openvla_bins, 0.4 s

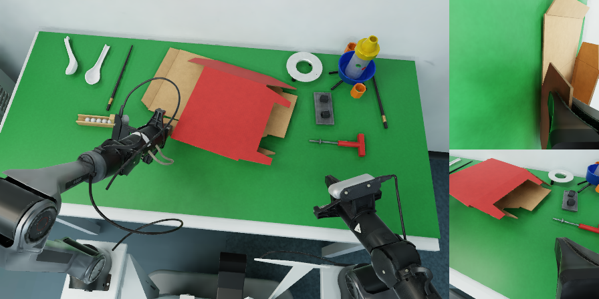R 238 73 749, -25 -55 80, 95 -29 10, 0. L -151 -56 876, 31 -34 89, 32 -84 -44, 3. Camera 861, 0 -38 -93

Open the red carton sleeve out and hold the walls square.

86 110 128 113 119 96 0 130 137 117 94 114 123 0
